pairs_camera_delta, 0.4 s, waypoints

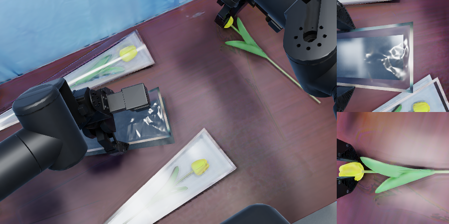R 142 -233 1164, -7 17 98, -69 71 -17, 27. L -107 30 1048, 27 16 95, 23 95 -23, 96. Camera 1090, 0 -24 -97

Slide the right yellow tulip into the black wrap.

R: position x=+0 y=-2 z=-15 rotation rx=-0.1 ry=-0.1 rz=+0.0 grip=-7 | L: position x=+0 y=+1 z=+1 rotation rx=+0.0 ry=-0.1 rz=+0.0 grip=-12
